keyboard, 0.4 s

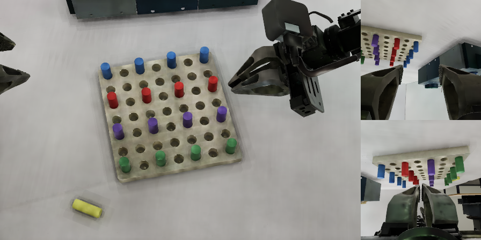R 82 626 342, -78 62 -6, 6 -3 -100, 2. L -220 570 348, 59 74 34, -50 0 87, 49. Camera 702, 0 91 42, 100 0 0

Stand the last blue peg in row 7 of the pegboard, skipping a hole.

R> d17 r16 s2 e3 l2 z48 L> a2 r1
